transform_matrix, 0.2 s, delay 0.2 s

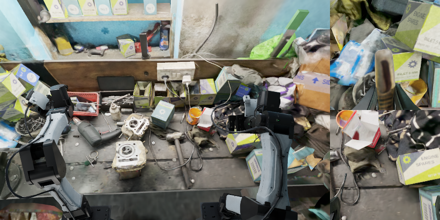R 276 -352 306, 49 1 -87, -1 -100 -1, 98. L 420 552 247, 15 97 -20, 98 -13 12, 18. Camera -98 -24 965, 57 -3 -82, -3 -100 1
right matrix: 0.874 -0.009 0.486 0.276 -0.015 -1.000 0.008 -0.352 0.486 -0.014 -0.874 0.306; gripper: 0.098
left matrix: -0.087 0.984 0.155 0.420 0.216 -0.133 0.967 0.552 0.972 0.118 -0.201 0.247; gripper: 0.018

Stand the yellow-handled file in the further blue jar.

right matrix: 0.873 -0.009 0.487 0.276 -0.015 -1.000 0.008 -0.352 0.487 -0.015 -0.873 0.306
left matrix: -0.169 0.976 0.133 0.423 0.137 -0.111 0.984 0.559 0.976 0.185 -0.115 0.251; gripper: 0.000
